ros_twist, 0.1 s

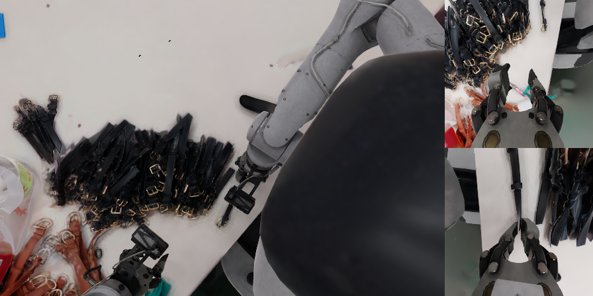R 189 -34 24, -4 34 -94, 100 9 -1, 5. L 252 239 142, 0 -50 -86, -100 0 0, 35. Camera 206 51 931, 9 -12 -99, -79 -61 0

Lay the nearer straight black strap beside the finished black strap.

right_twist: {linear: {x: 0.025, y: -0.099, z: 0.188}, angular: {x: -0.02, y: 0.01, z: -0.05}}
right_gripper: {position: 0.000}
left_twist: {linear: {x: 0.000, y: 0.000, z: 0.000}, angular: {x: 0.00, y: 0.00, z: 0.00}}
left_gripper: {position: 0.036}
